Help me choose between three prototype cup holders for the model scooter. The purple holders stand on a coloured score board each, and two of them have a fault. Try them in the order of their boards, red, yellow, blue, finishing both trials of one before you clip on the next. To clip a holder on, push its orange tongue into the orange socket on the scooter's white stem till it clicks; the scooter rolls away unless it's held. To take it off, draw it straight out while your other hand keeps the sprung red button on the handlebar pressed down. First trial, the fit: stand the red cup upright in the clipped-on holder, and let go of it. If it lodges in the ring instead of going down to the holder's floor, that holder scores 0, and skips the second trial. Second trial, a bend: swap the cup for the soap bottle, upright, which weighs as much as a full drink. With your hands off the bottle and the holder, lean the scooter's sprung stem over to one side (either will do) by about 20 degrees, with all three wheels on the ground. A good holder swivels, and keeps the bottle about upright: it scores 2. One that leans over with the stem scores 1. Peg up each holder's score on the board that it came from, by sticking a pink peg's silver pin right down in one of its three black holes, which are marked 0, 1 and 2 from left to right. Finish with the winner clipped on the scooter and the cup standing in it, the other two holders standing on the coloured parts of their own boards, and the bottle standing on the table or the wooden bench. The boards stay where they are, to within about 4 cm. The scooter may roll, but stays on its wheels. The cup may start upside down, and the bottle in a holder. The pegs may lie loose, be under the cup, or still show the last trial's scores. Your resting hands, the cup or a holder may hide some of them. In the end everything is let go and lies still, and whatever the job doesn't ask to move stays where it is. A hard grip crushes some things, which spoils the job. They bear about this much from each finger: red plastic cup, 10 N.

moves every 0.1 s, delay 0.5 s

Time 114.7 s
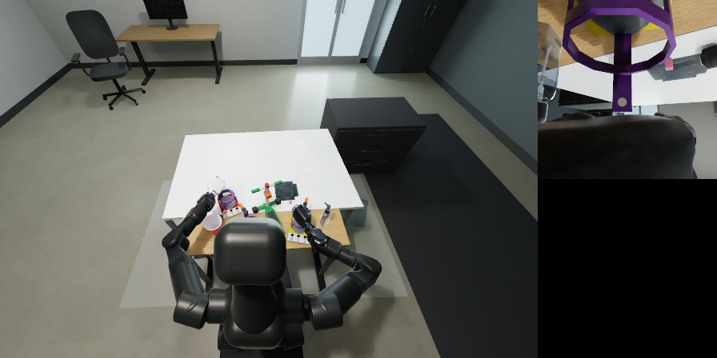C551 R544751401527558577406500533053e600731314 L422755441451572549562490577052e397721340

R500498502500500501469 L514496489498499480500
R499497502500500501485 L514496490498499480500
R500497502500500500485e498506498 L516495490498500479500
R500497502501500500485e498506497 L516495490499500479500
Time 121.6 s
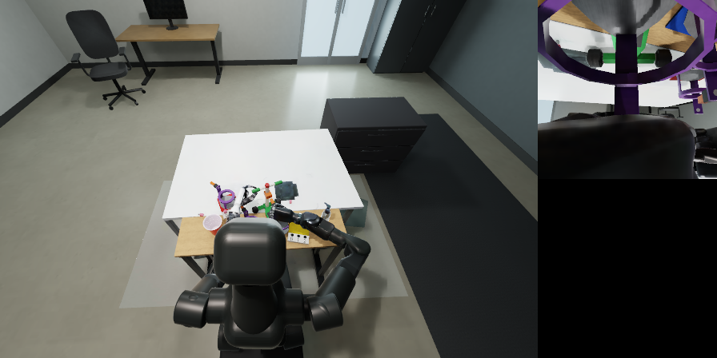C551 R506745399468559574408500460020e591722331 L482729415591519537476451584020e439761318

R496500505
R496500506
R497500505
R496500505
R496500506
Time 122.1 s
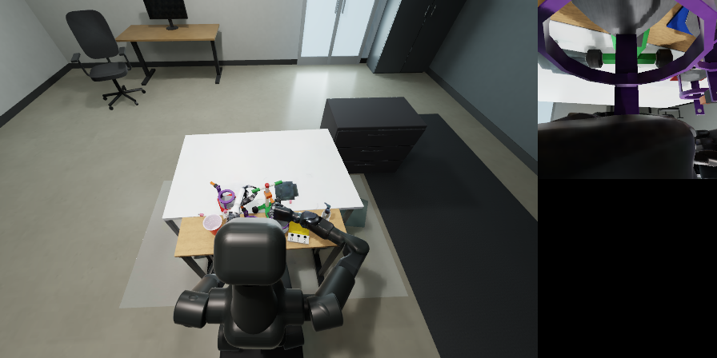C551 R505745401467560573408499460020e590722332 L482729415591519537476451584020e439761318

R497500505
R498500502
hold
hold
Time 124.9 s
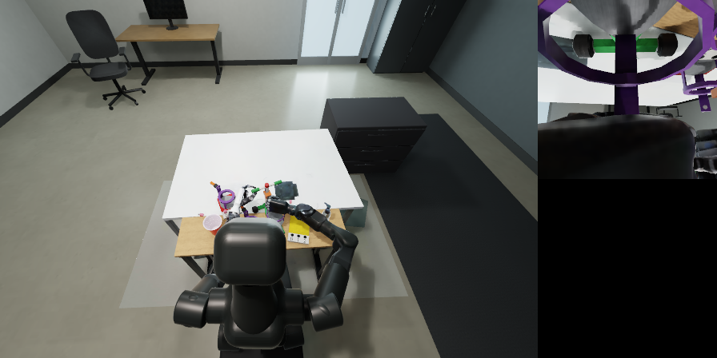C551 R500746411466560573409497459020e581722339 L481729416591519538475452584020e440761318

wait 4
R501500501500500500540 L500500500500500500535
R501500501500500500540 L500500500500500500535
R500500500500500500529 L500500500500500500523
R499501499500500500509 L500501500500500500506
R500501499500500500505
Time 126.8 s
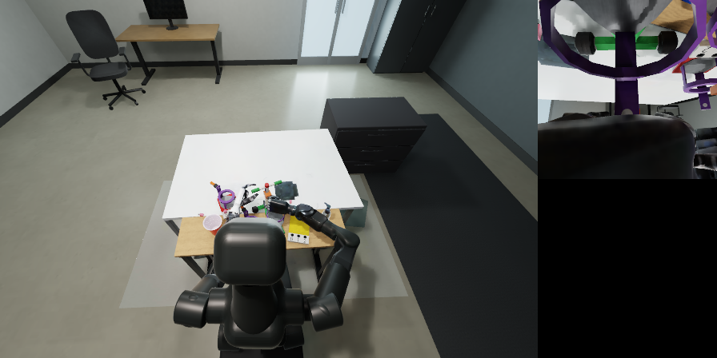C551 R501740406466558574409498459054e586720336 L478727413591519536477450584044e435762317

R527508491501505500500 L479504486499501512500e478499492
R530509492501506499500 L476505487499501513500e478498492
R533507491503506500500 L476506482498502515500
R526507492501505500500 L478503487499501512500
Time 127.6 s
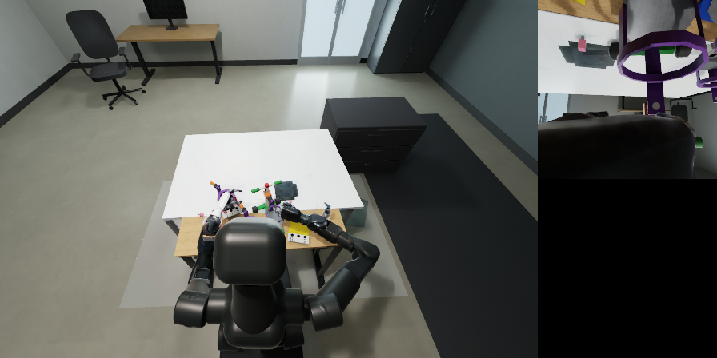C551 R519740398474553581405499470056e600719323 L461729402584545530498448586044e416761312

R533507490502506500500 L476504482499502515500
R527508491502505500500e511509476 L480503486500502512500
R529510491501505499500e510512473 L476503487500501513500
R531511487501506500500 L475506482499502516500
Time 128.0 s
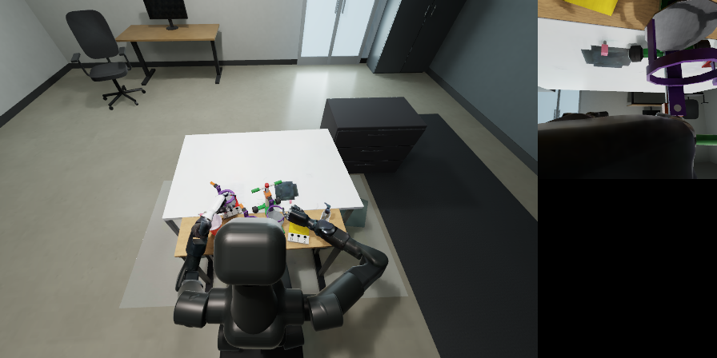C551 R531742395480550584403500477056e606720315 L450731397574561528509450586044e404757309

R523513488500504500500 L480505486499501512500e484492490
R526511489501505500500 L477507487499501513500e485493489
R532508489502506500500 L476510484499502515500
R526508491501505500500e504512474 L481508488499501512500
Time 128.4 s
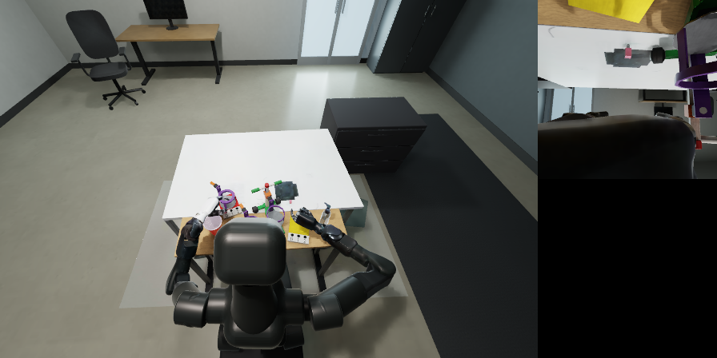C551 R540742393486546588401501484056e610721308 L444732392565572525519452586044e396754306

R528510490501505499500e503516472 L478511488499501512500
R532513489501506501500 L477516485498503515500
R524516490499505500500 L481514488498501512500
R524514495500505500500 L481515490498501512500
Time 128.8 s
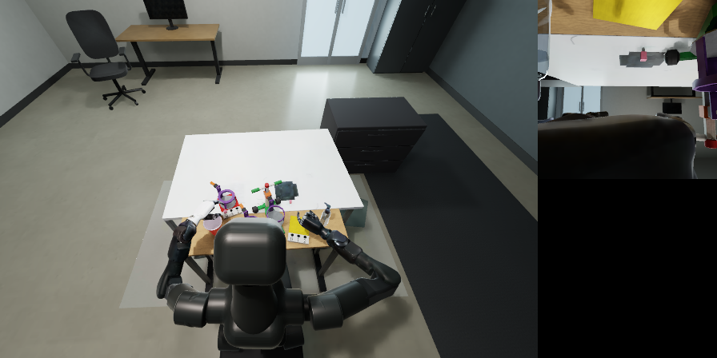C551 R550744389492543590400500491056e612723299 L436735386551583522531458585044e389750302

R526507500502505500500e496517482 L483517489499502512500
R526506501502505500500e494521482 L483518488498501512500
R514511498499504501500 L489511493499500507500
R509513498499502501500 L491509494499501506500
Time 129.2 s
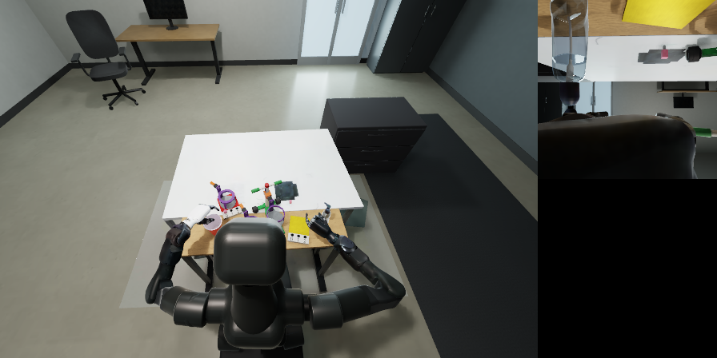C551 R560747386498541591400500498056e613727291 L428739382537591521539464585044e382746297

R509508500500502501500 L492509494500501506500
R511505502501503500500e491518492 L491509495499501506500
R508504501e489520491 L492508495499501505500
R506507500500502502500 L493505497500500504500
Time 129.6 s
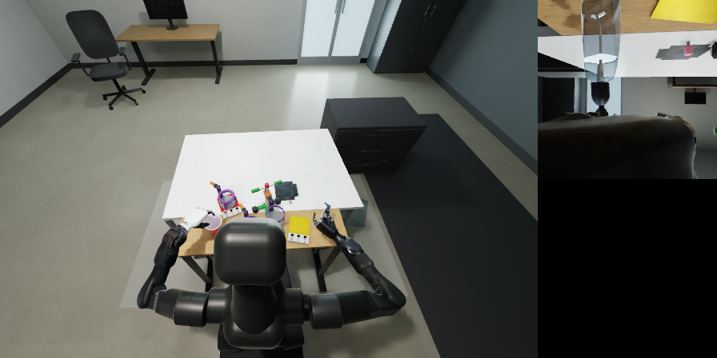C551 R569747387504537593400501504056e612730286 L423745378524595519546471584044e378744293

R505509500 L493506497500500504500
R506506501500502501500 L494505497500500504500
R507503501e492513496 L494505497500500504500e492491495
R504503501e491515495 L496504498e492490495
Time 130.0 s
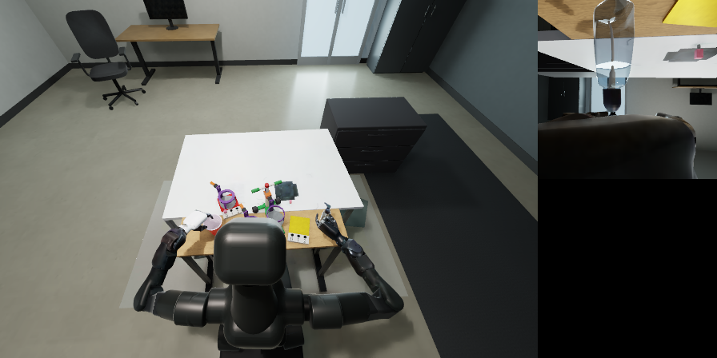C551 R573747388507535594400501507056e611734284 L421748376517597518550475583044e377742290

R501505499 L496503499
R498506498 L498501500
R498504499
R498503499
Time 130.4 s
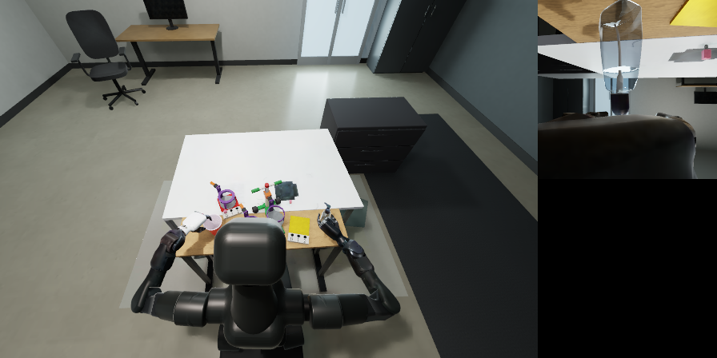C551 R576748388509534594400501509056e609737283 L419750375513598518552478583044e375741289

R498503499 L498499501
R499502499
hold
hold
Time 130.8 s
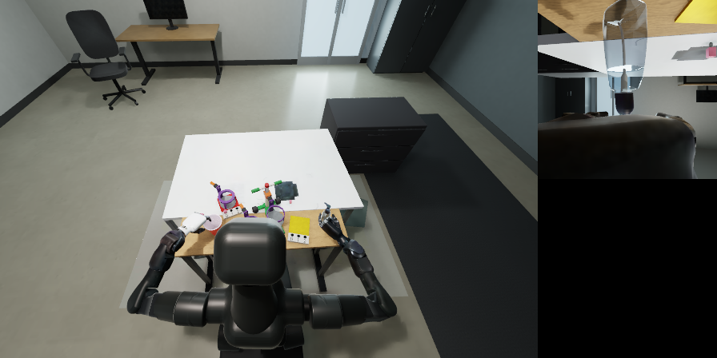C551 R576749388509534593400500510056e607740282 L418751375511598518552479583044e374739288

hold
L500510500
L500520500
L500527498
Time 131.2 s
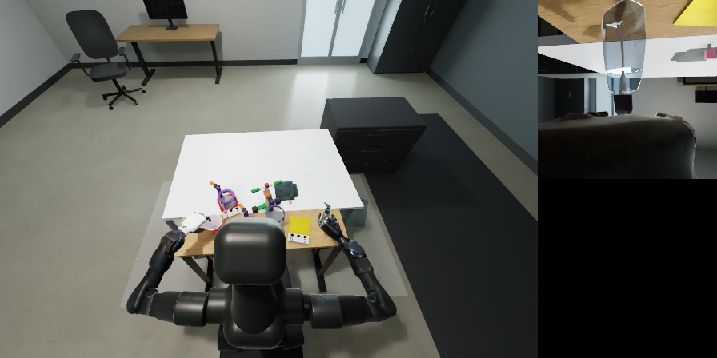C551 R576750388509535593400500509056e607740282 L418751375511598518552479583044e374740287

L502527498
L502518498e498498496
L502509498499501499460e495494498
L500503498499501501460
L500500500499500500482
hold
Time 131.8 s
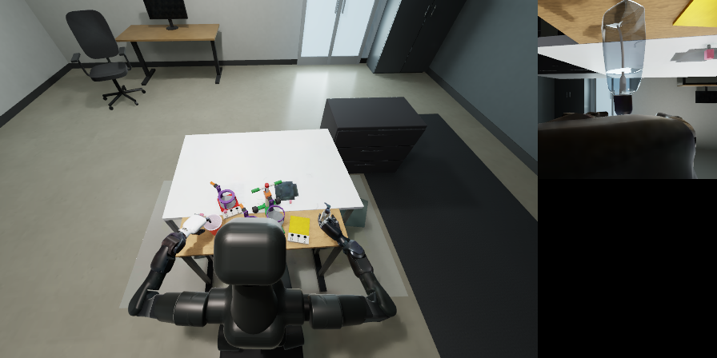C551 R576750388509535593400500509056e607740282 L417759375511598519551478583044e375741286

hold
hold
L500492500
L500483500
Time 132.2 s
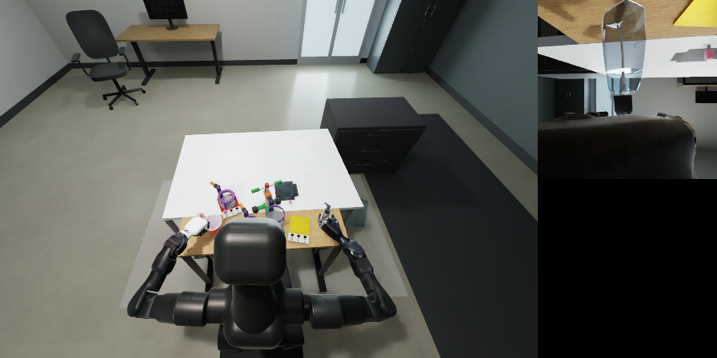C551 R576750388509535593400500509056e607740282 L417760375511598518552479583005e375741285

L499478501
L499477501
L499486501
L499494501
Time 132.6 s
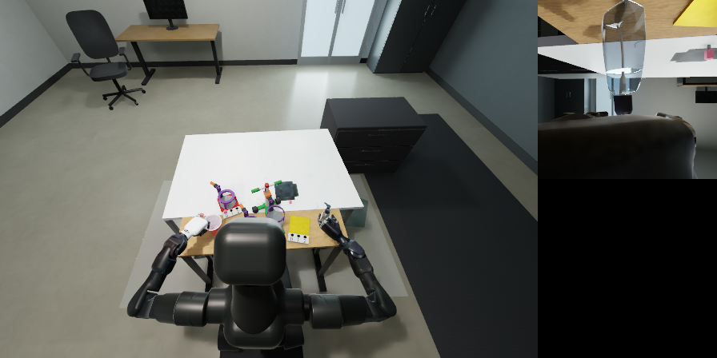C551 R576750388509535593400500509056e607740282 L418760375512598517551479583005e374740285

hold
hold
hold
hold
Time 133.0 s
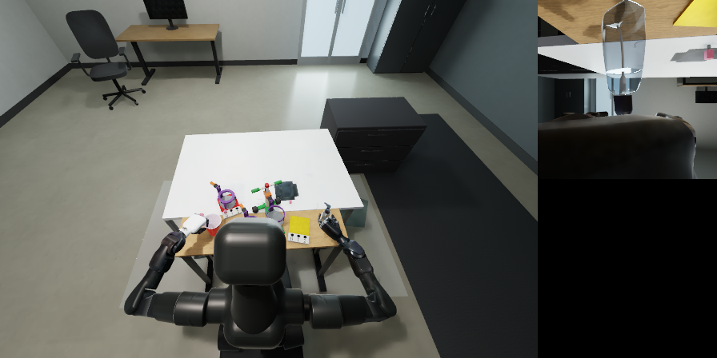C551 R576750388509535593400500509056e607740282 L417753375511598518552479583005e372738287

hold
L511491500501503500500
L522484500501507500500
L536473501502511499500
L542468503502513499500
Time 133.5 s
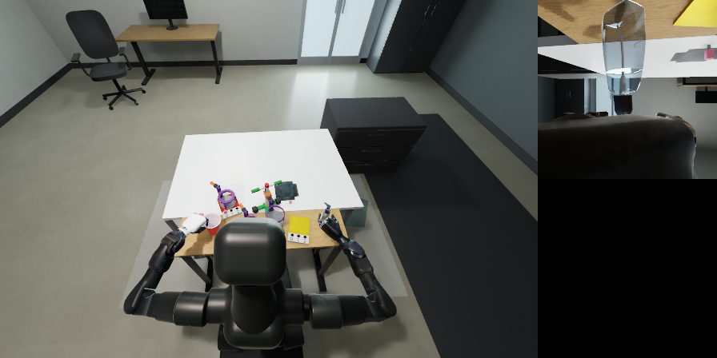C551 R576750388509535593400500509056e607740282 L417753375511598518551479583005e372737288

L546464504503515499500
L546463504503515499500
L548463504503515498500
L549463504503515498500
L544470505503512498500
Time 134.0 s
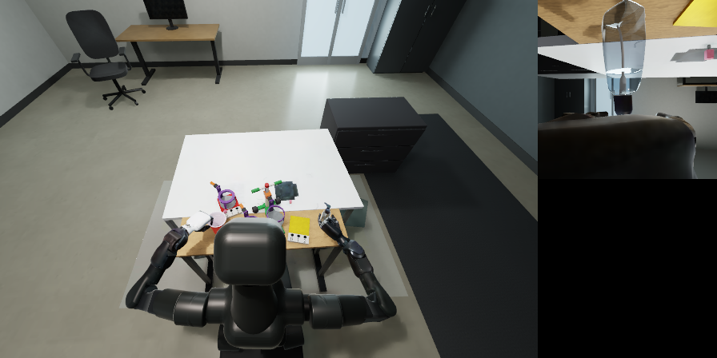C551 R576750388509535593400500509057e607740282 L430743374515598516563478575005e374735297

L540475506503510498500
L537480506502508499500
L538485508501507499500
L539488511501506498500
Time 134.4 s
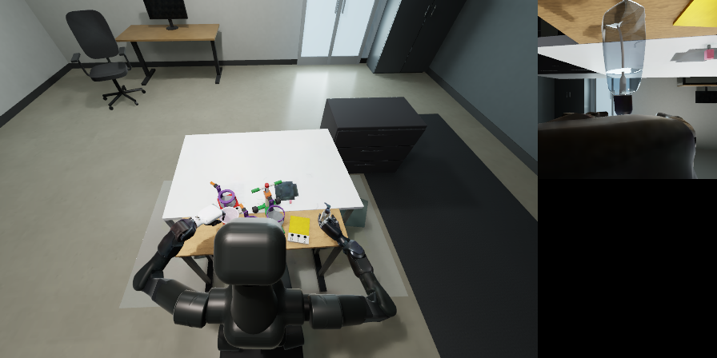C551 R576750388509535593400500509057e607740282 L446732374519597514574476563005e377732310

L537491511501505498500
L537496513501504499500
L537499514501503499500
L537501514
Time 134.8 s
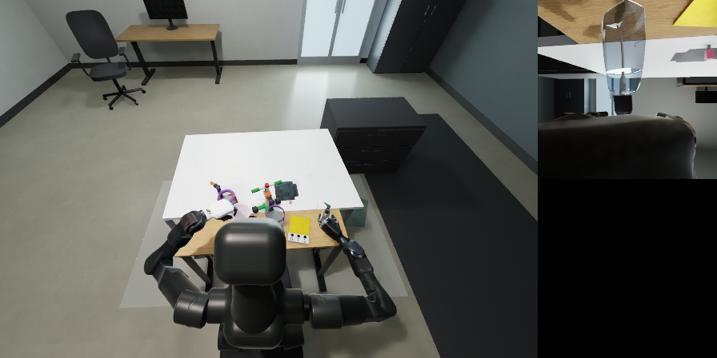C551 R576750388509535593400500509057e607740282 L462724376523596514581473553005e386730325

L537501514501502499500
L537502515
L535503514501502498500
L524501509
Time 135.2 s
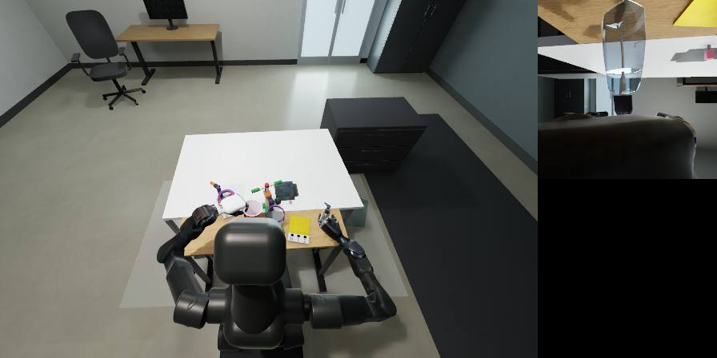C551 R576750388509535593400500509057e607740282 L475723381525596513582472549005e397730334

L519501507
L518501508
L518501508
L516501506
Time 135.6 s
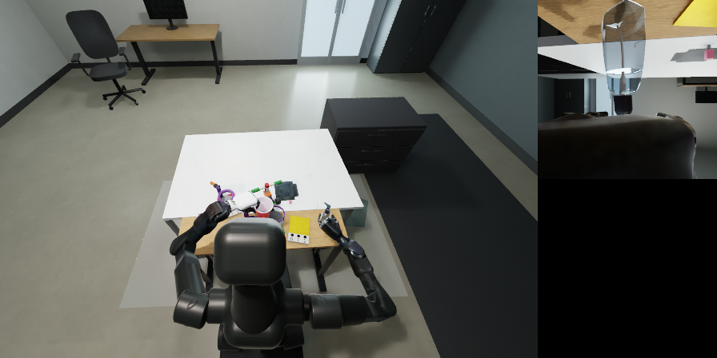C551 R576750388509535593400500509057e607740282 L486724385525596513583471548005e405731339

L513500505
L511500505
L510500504
L509501504
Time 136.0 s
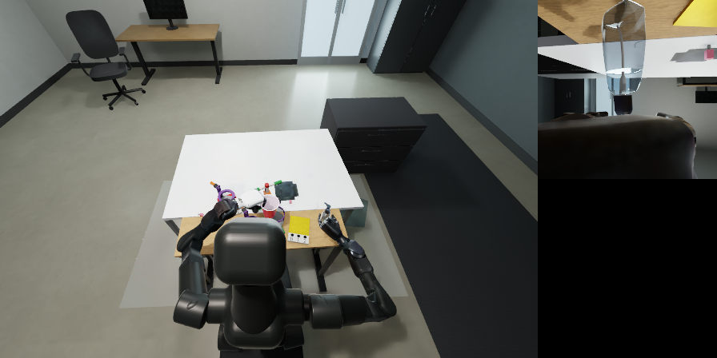C551 R576750388509535593400500509057e607740282 L493725388526596513583471548005e411731342

L509500504501501499500
L508500504
L505500502
L503501501
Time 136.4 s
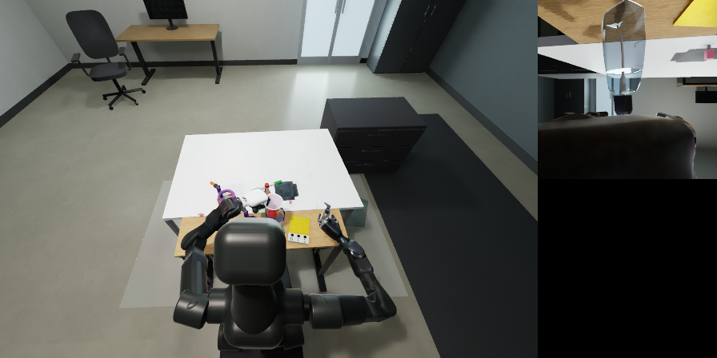C551 R576750388509535593400500509057e607740282 L496725389526596513583471547005e415731344

L502501501
L502501501
L502500501
hold
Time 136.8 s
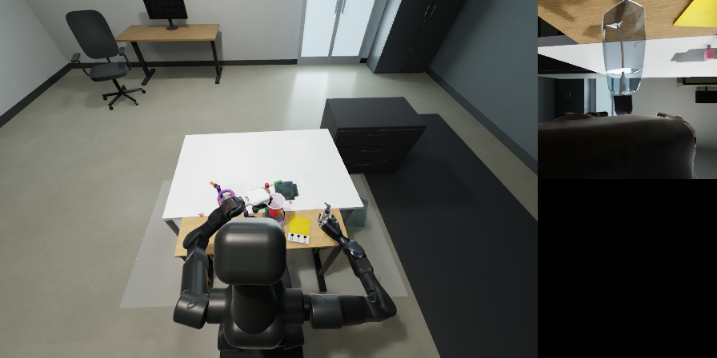C551 R576750388509535593400500509057e607740282 L499725390527595513583470547005e417731344

hold
hold
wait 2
L501505501
L502511501
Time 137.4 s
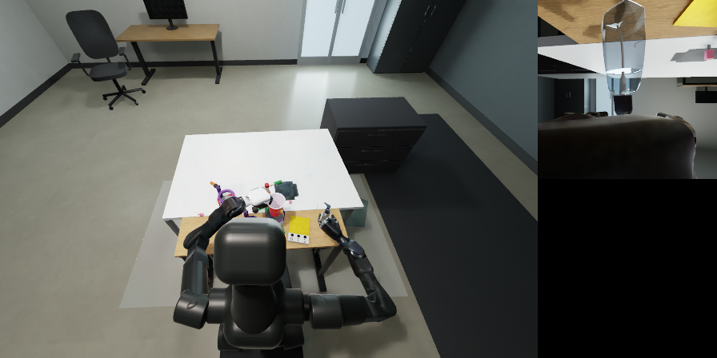C551 R576750388509535593400500509057e607740282 L499725390527595514583470547005e417731344

L502518500
L500522499
L499530498
L498536498
L498538497
L498535497
L499525498
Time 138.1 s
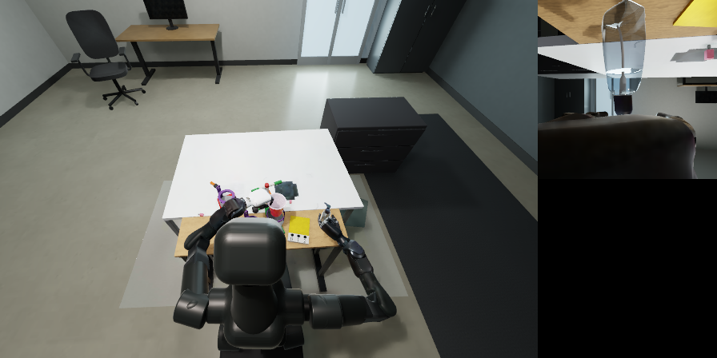C551 R576750388509535593400500509057e607740282 L500730391527595515583469546005e417735342

L499519498
L499510499500500500540
L499504499500500500540
L500501499500500500529
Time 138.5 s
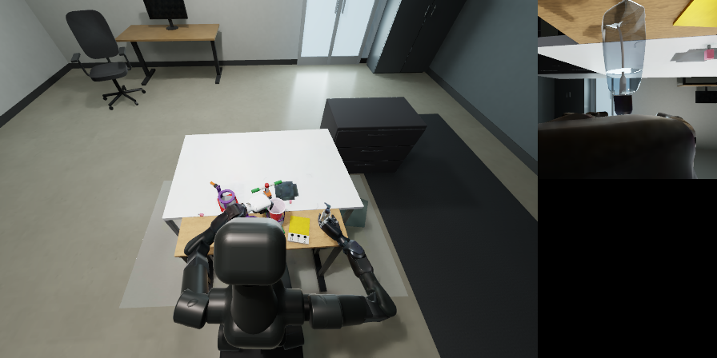C551 R576750388509535593400500509057e607740282 L500743391527595515583469546005e417740338

L499501500500500500513
L500501499500500500507
L500501499
hold
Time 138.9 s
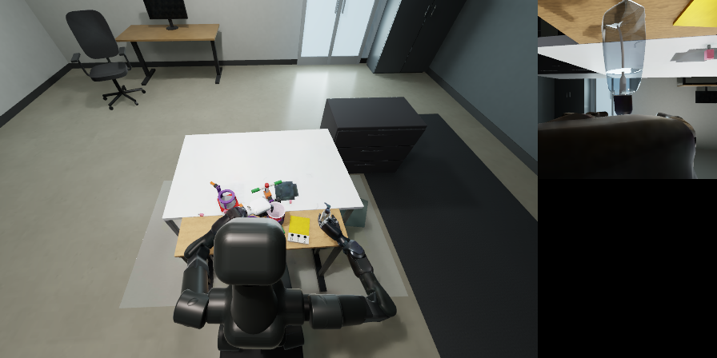C551 R576750388509535593400500509057e607740282 L499746390527595515583469546037e416742336

hold
L499491500
L499480500
L499474501
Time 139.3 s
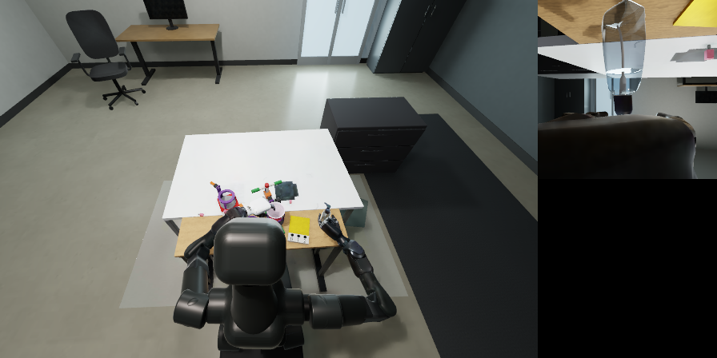C551 R576750388509535593400500509057e607740282 L499746390527595515583469546044e416742336

L500472501
L499483501
L499492501
L499498501
hold
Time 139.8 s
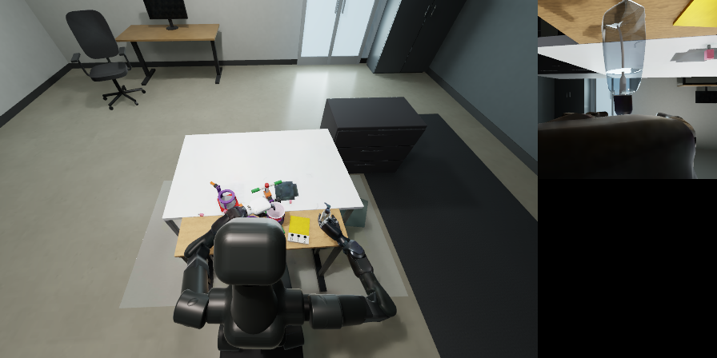C551 R576750388509535593400500509057e607740282 L500741390527595514583469546044e417741337

hold
hold
hold
hold
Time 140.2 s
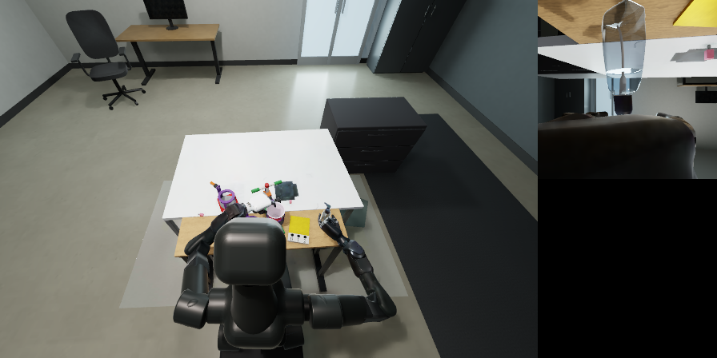C551 R576750388509535593400500509057e607740282 L500737390528595516583468546044e417738339

hold
L499503499498500503500
L498506497497500506500
L499506497497501506500
L500506498497501506500
L500511499499501504500
L501516500
L501521499
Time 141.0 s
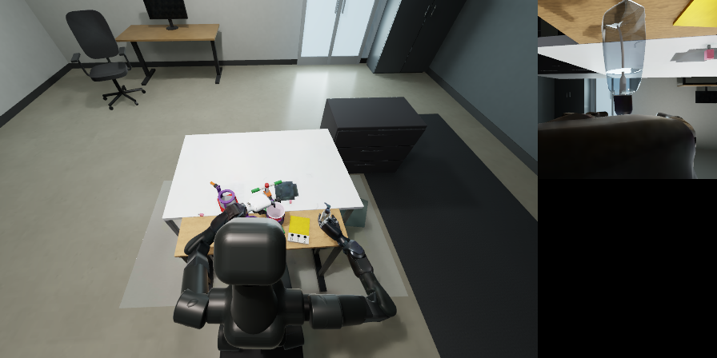C551 R576750388509535593400500509057e607740282 L499738390524596513584473547044e417737340

L501523499
L501515499500500500460
L502507499500500500460
L503501499500501500484
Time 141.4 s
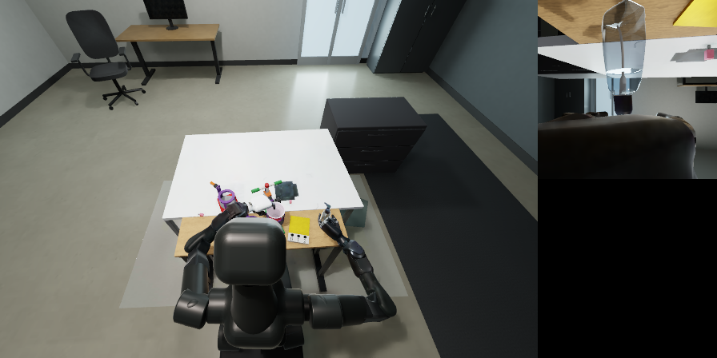C551 R576750388509535593400500509057e607740282 L499742389519598510586479546044e417737341

L503499500
L502500500
L502500500
L503491501
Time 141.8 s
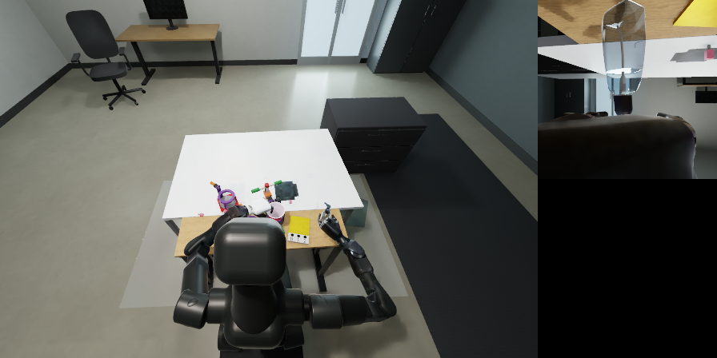C551 R576750388509535593400500509057e607740282 L498748389518598510586480548006e417739339

L502482502
L501470502
L500464502
L500458502
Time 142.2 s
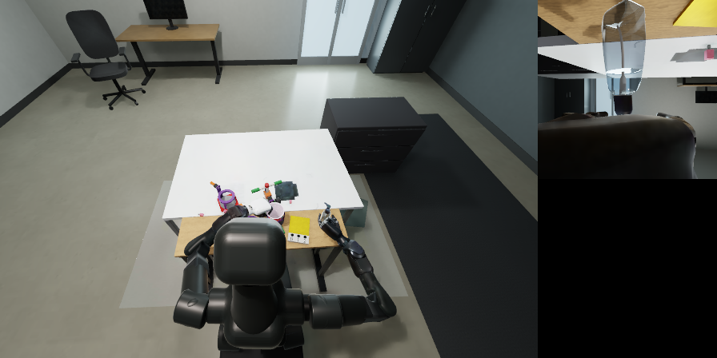C551 R576750388509535593400500509057e607740282 L498748389518598510586480547005e417739339

L500457502
L499461502
L499467501
L499481501
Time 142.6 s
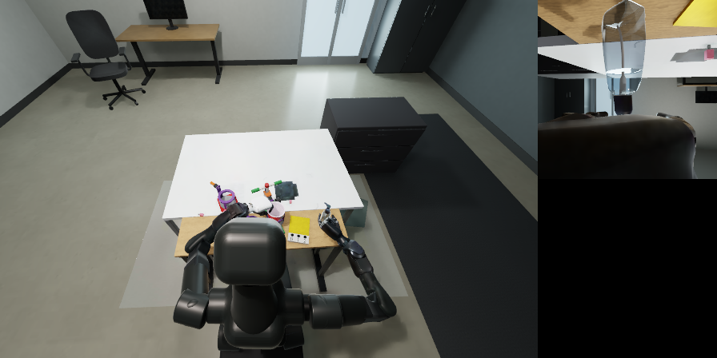C551 R576750388509535593400500509057e607740282 L499738389518598509586480547005e418734343

L499492501
L499498500
hold
L498500499
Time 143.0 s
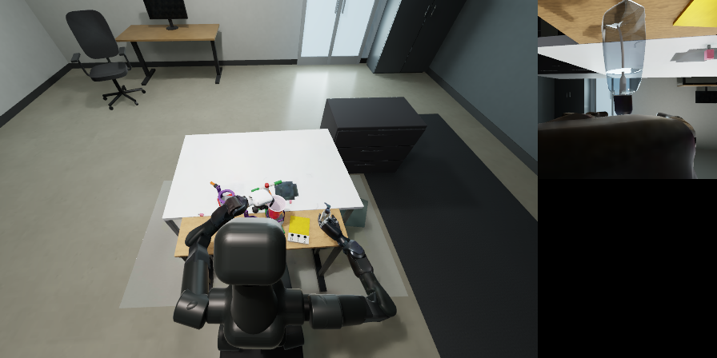C551 R576750388509535593400500509057e607740282 L500726390518598509586480546005e419728347

hold
hold
hold
hold
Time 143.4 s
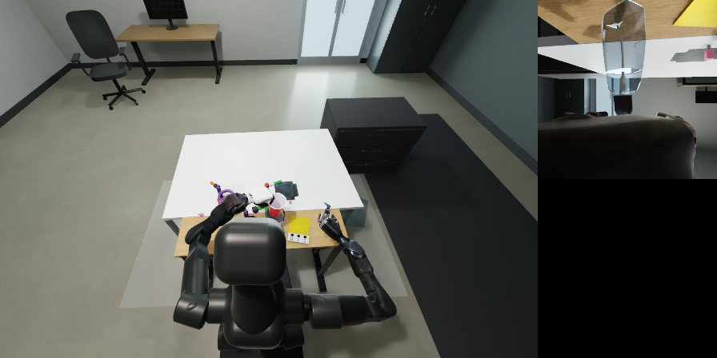C551 R576750388509535593400500509057e607740282 L500724390518598510586479546005e420726348

R502503511 L487498494500499499500
R504507522 L475497488
R503505525 L465497486501498499500
R499502522 L463498486
R499501520e486510519 L463499485500498499500e461497481
R498500513e488510512 L476500491e472494487
